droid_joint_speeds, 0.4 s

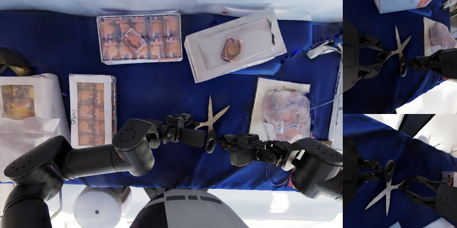R joints -30 -78 82 -136 -12 30 27, 163 -159 17, -5 47 -88, 100 9 -1, 0. L joints -29 37 -75 -127 -3 60 -43, 217 -34 15, -9 -49 -87, -98 18 0, 46. Camera 331 39 783, -8 0 -100, 0 -100 0

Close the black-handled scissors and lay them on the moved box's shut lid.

[0.19, 0.18, -0.14, 0.00, -0.20, 0.07, -0.29, 1.00, 0.37, 0.17, 0.29, -0.26, 0.09, 0.19, 0.31, 0.73]
